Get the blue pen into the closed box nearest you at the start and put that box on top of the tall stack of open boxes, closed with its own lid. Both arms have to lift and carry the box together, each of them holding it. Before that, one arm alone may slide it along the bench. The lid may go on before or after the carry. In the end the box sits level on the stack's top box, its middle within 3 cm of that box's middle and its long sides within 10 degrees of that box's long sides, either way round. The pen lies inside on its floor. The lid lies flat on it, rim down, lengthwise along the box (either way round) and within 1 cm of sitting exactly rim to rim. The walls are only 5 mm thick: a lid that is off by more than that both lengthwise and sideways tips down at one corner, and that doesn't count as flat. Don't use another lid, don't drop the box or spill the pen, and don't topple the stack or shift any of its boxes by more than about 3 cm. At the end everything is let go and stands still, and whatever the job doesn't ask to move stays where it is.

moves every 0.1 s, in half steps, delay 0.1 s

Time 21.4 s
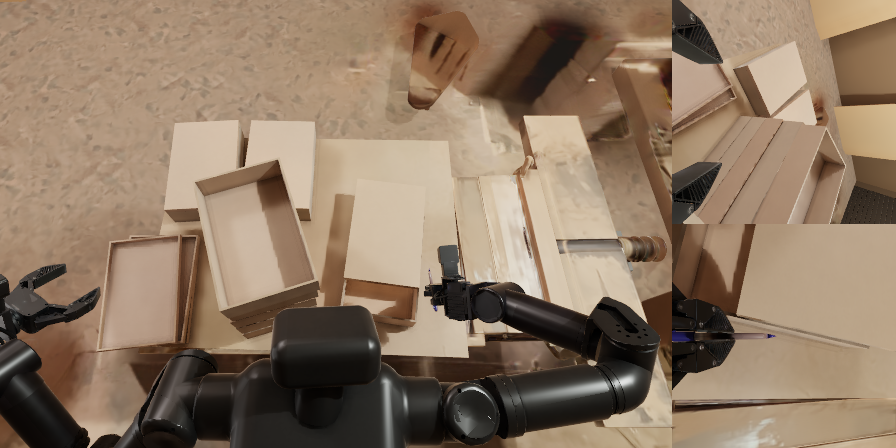C566 R569801332497594533600500510008e622686268 L358729321543557570586498449103e385728224

R477492503502478500493
R474494504502476500493
R472498497500472500493
R477496503500478500493
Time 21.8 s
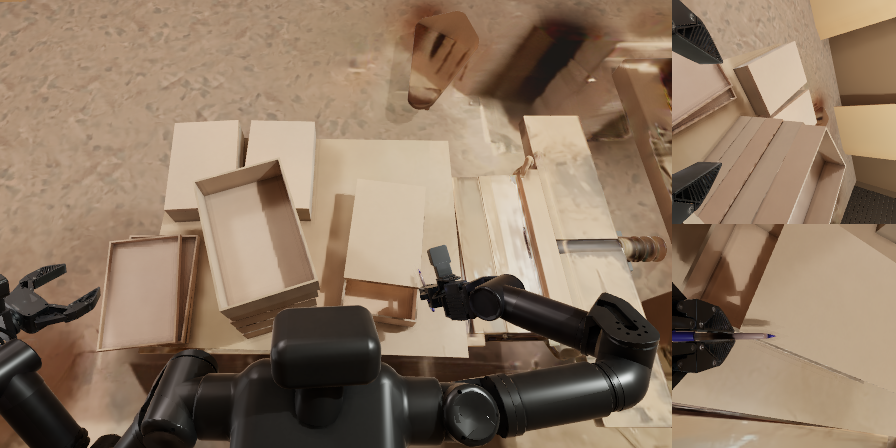C566 R564800331491594532596500528008e622685270 L358729321543557570586498449103e385728224

R477496501500478500493
R473496502502472500493
R477498503502476500493
R475498500500478500493
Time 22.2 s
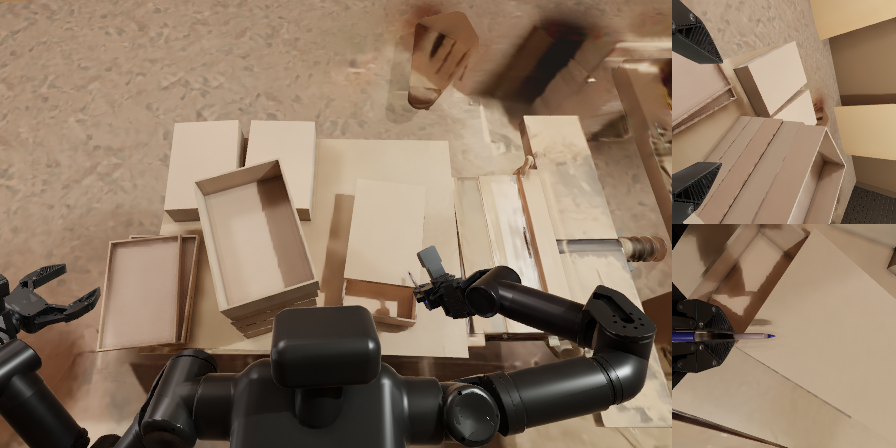C566 R559800331485594530589500545008e621685273 L358729321543557570586498449103e385728224

R472498497500472500493
R477498501500476500493
R478498499500478498493
R473498500502474499493
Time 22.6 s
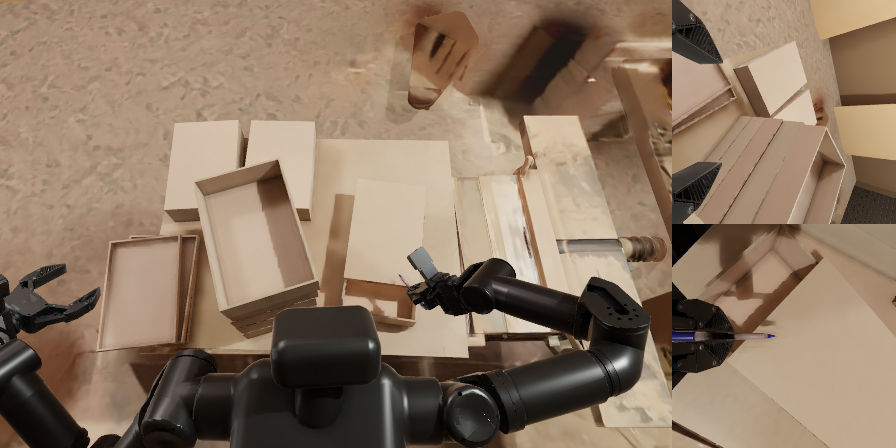C566 R554800330480594527580500560008e620684276 L358729321543557570586498449103e385728224

R474498498500476500493
R476498496500476500493
R474498498500472500493
R476498498500478500493
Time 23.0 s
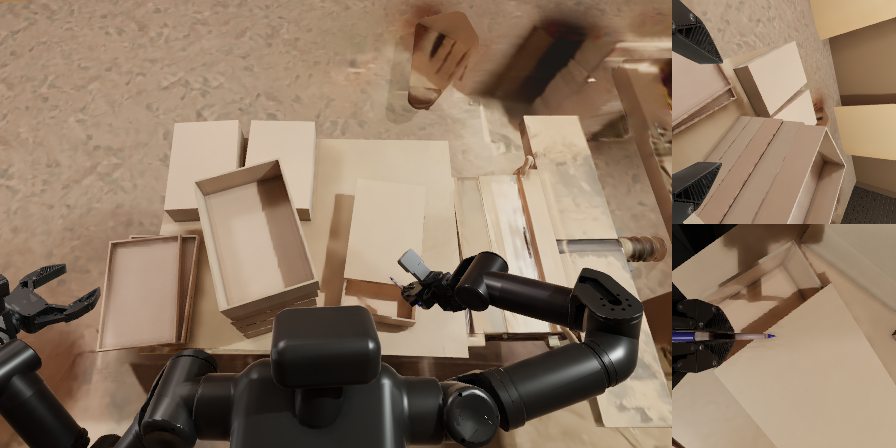C566 R549800329475594523568500574008e618683281 L358729321543557570586498449103e385728224

R477498501500478500493
R474498498500472500493
R478498499502478499493
R478500499500478500493
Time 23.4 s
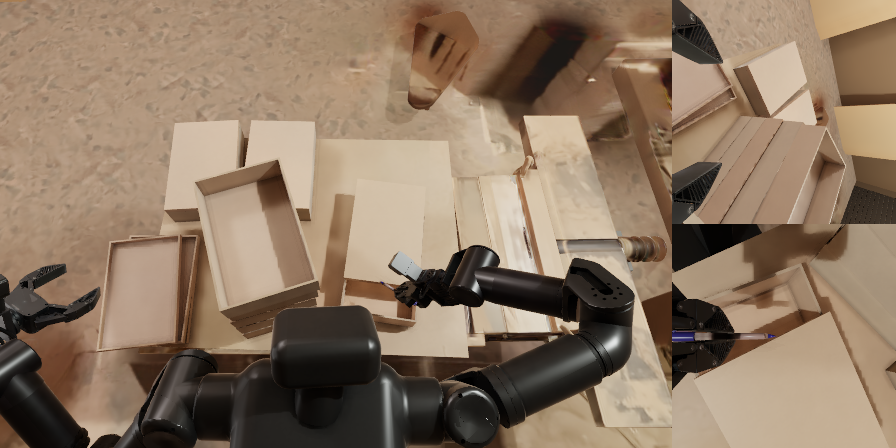C566 R544800329471594518552500585008e616682286 L358729321543557570586498449103e385728224

R472500496500472500493
R477498501502476499493
R476500498500476500493
R472504497500474500493
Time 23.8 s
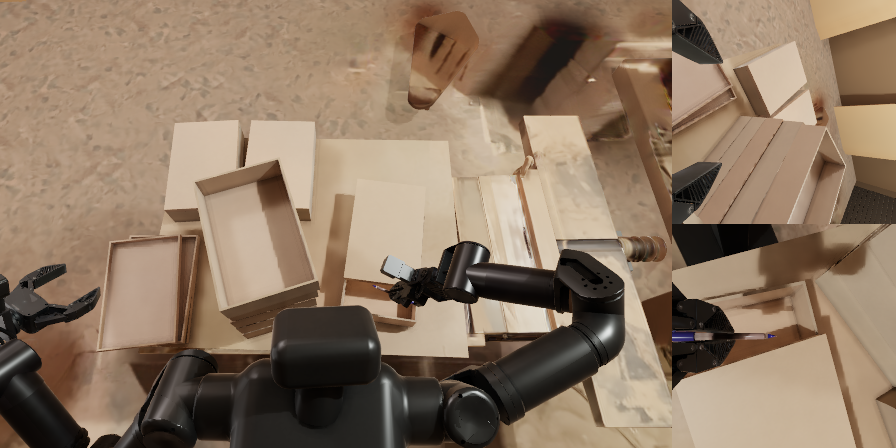C566 R539800327469594512535500594008e613681290 L358729321543557570586498449103e385728224

R477504501502478500493
R482512500500482500493
R486522499500486500493
R484526496500486500493
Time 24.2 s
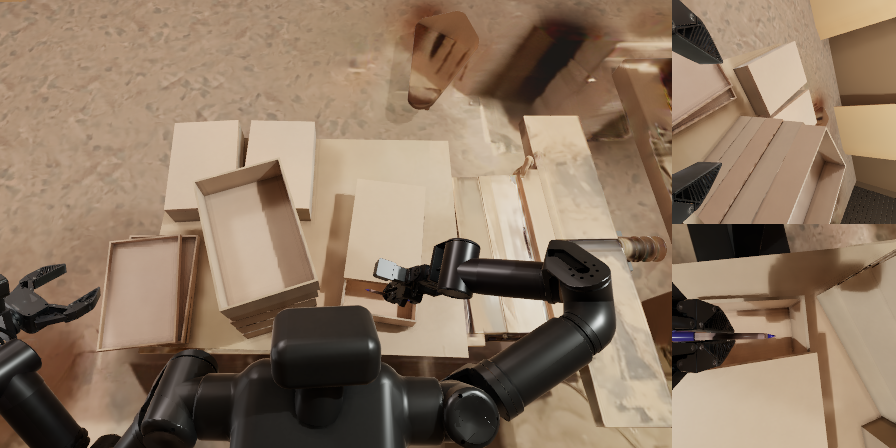C566 R535802328467594508522499598008e609681295 L358729321543557570586498449103e385728224

R485528492498486500493
R486522497498488500493
R492524498
R496528499
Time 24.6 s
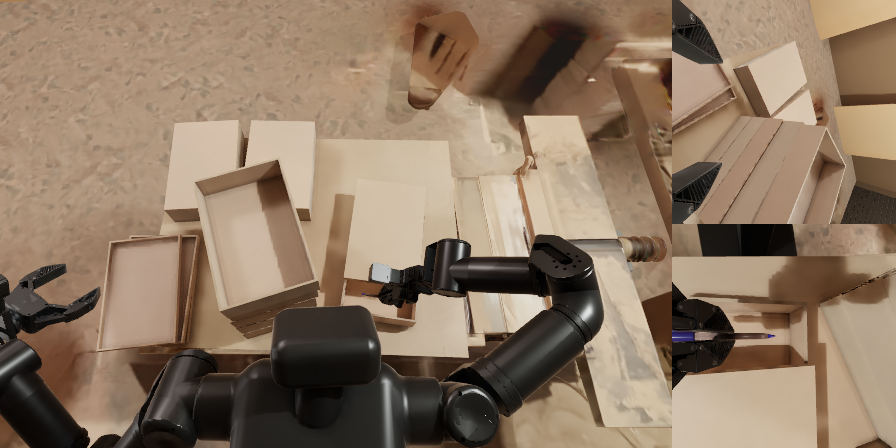C566 R533807327467594505515500599008e606683299 L358729321543557570586498449103e385728224

R499530498
R499530498
R498530500
R498530500
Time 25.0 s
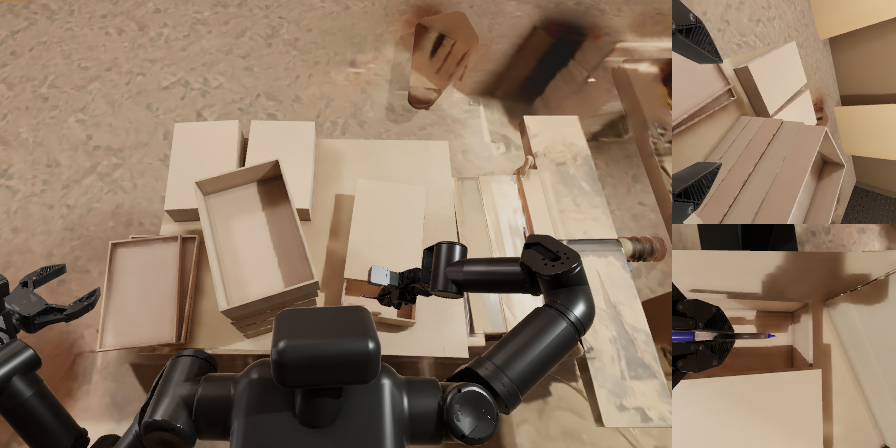C566 R533812327467594505515500599008e604686301 L358729321543557570586498449103e385728224

R498530500
R498526500
R499522498
R498520500
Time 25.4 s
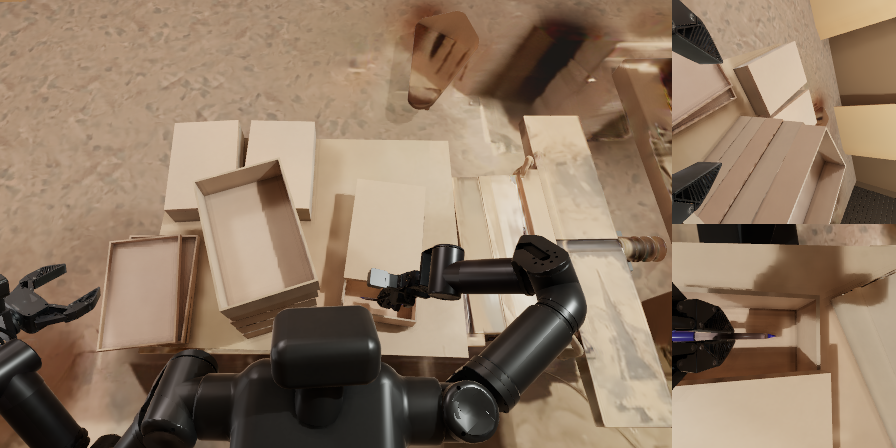C566 R533818327467594505515500599008e602690302 L358729321543557570586498449103e385728224

R498520500
R498518500
R498516500
R498514501
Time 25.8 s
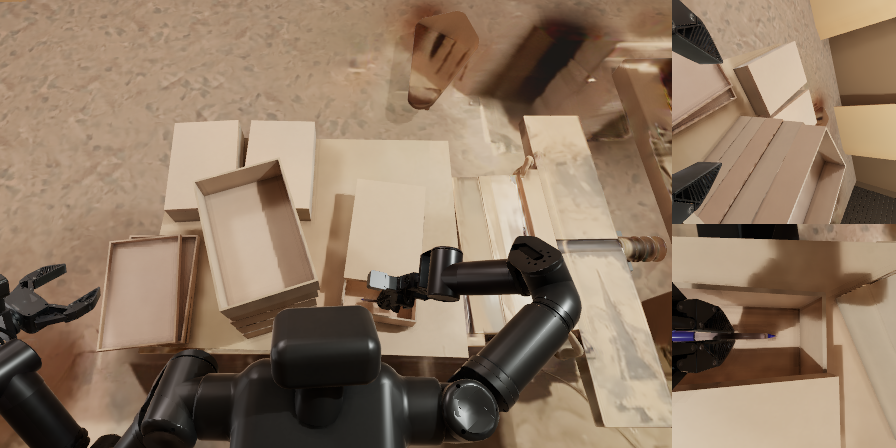C566 R533822327467594505515500599008e601692303 L358729321543557570586498449103e385728224

R498514501
R498512501
R496510501
R496508501
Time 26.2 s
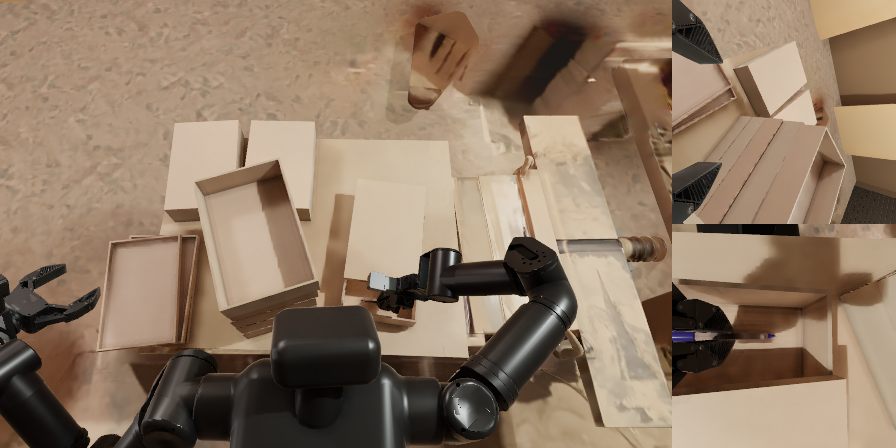C566 R533824327467594504515500599008e600693304 L358729321543557570586498449103e385728224

R496508501
R497508503
R497508503
R496508501
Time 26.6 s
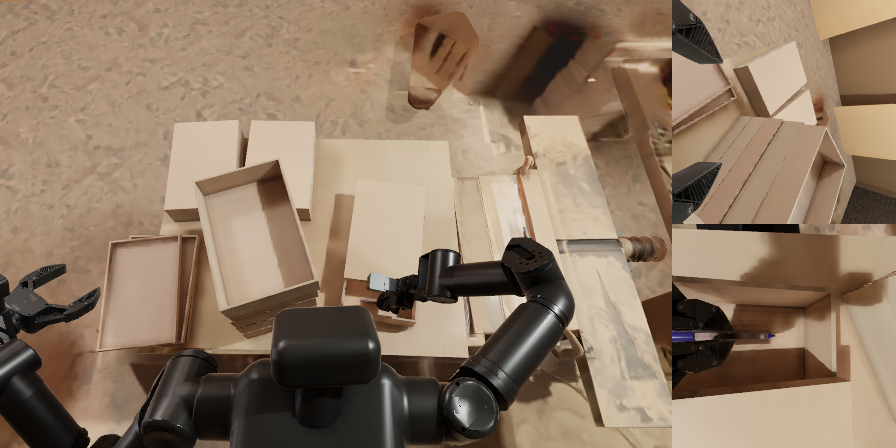C566 R533826327467594504515500599008e600695304 L358729321543557570586498449103e385728224

R496508501
R495508503
R495508503
R496508501
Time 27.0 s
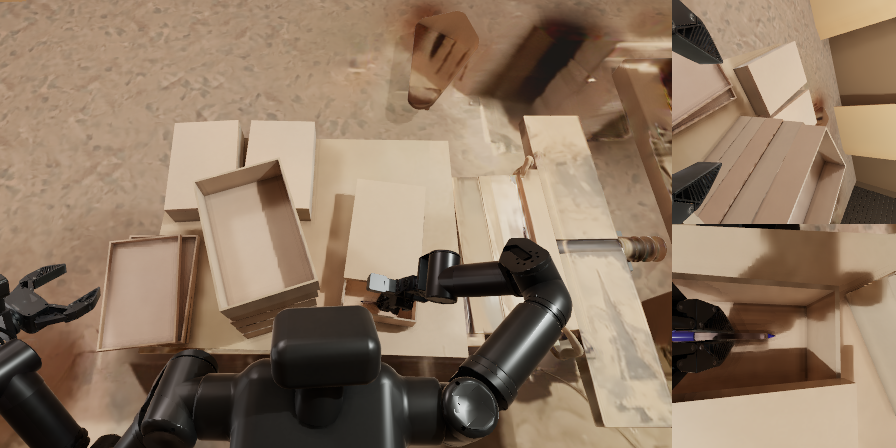C566 R533828327467594504515500599008e599696304 L358729321543557570586498449103e385728224

R496508501
R495504503
R495500503
R495498503
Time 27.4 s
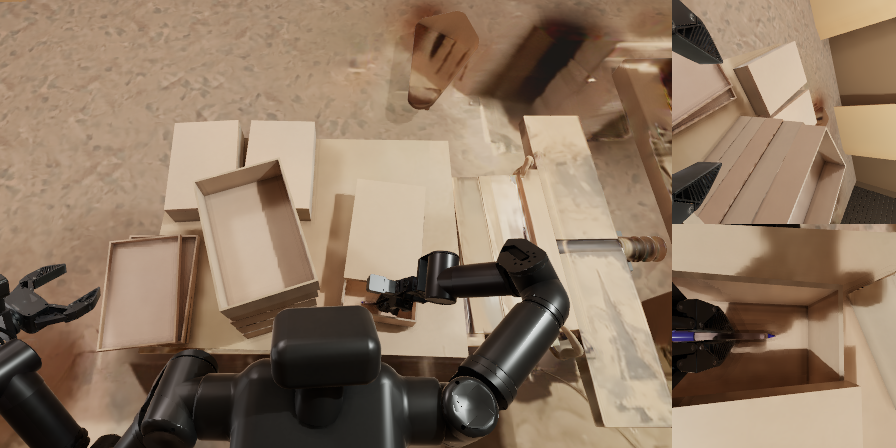C566 R533829327467594504515500599008e598697304 L358729321543557570586498449103e385728224

R495498503
R497500503
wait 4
R500500500500500500514
R500500500500500500513
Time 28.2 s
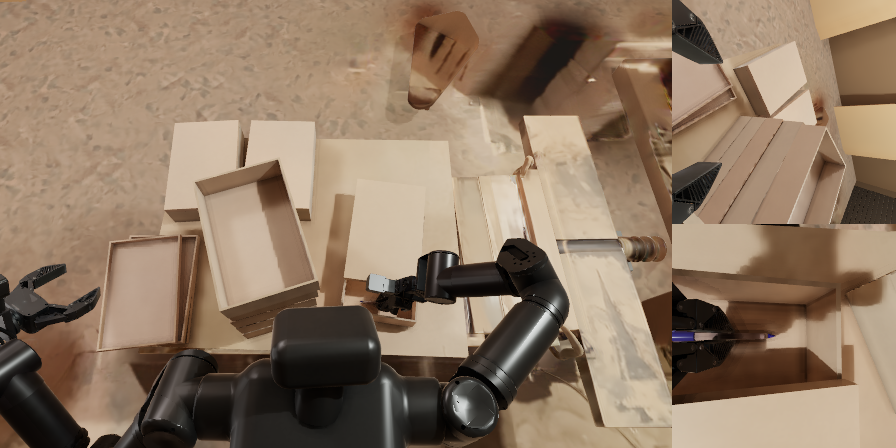C566 R533829327467594505515500599008e598697305 L358729321543557570586498449103e385728224

R500500500500500500510
hold
hold
hold
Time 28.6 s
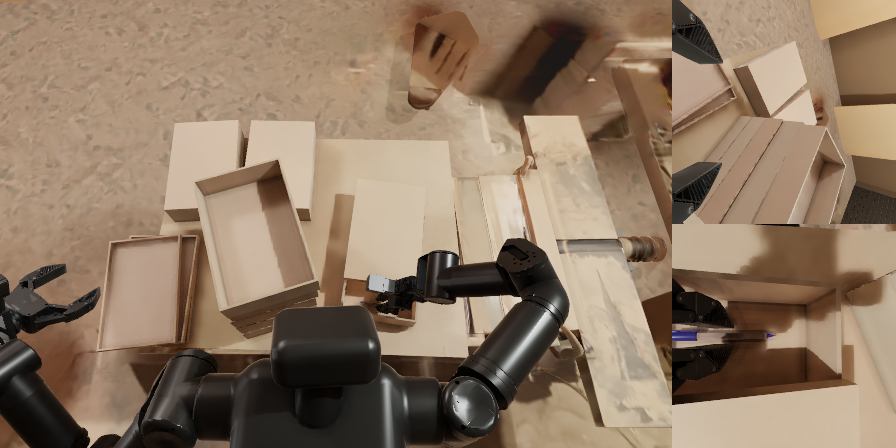C566 R533829327467594505515500599019e599696304 L358729321543557570586498449103e385728224

hold
R500454500
R500408500
R504392499503500507500
R508398492504500511500
R515444481504502511500
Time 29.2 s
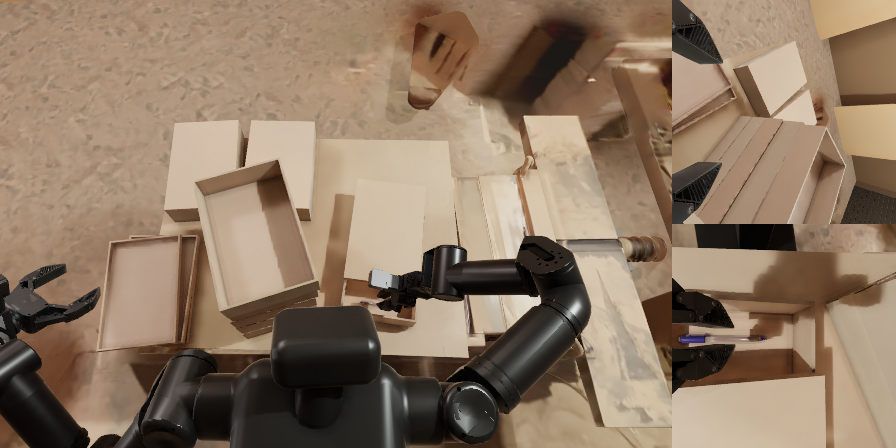C566 R533811325463593504514501599019e606687299 L358729321543557570586498449103e385728224

R513480480503502513500
R516500469501502515500
R515502471501502513500
R516504467499502512500
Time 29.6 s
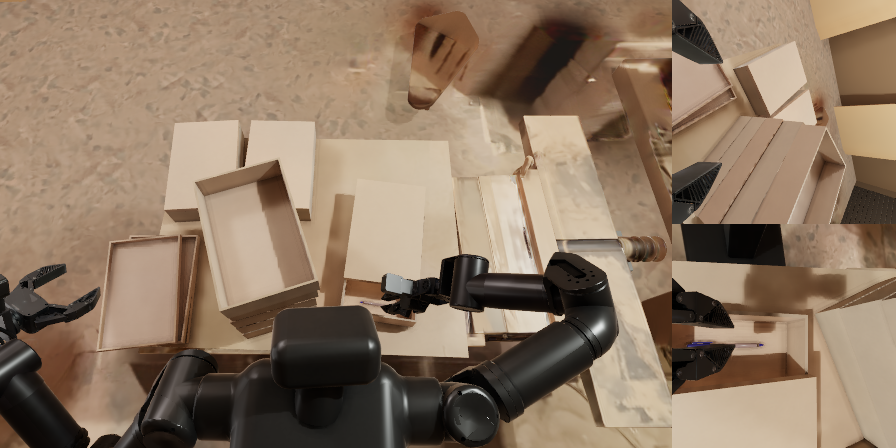C566 R535808321454589508514499599019e613685290 L358729321543557570586498449103e385728224

R510504476500500510500
R507514481500502508506
R498520483500502508506
R499526479498502508500
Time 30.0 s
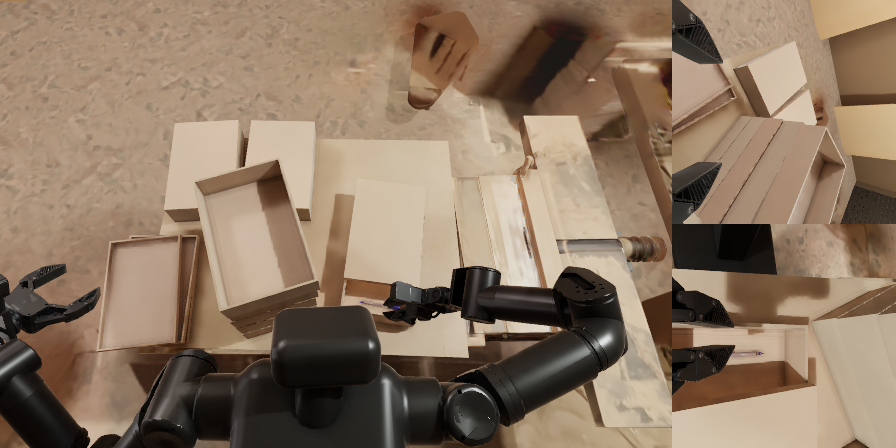C566 R536809318448585508514499599022e616687285 L358729321543557570586498449103e385728224

R497526479500500508500
R498524481501500506500
R495524486
R491520496
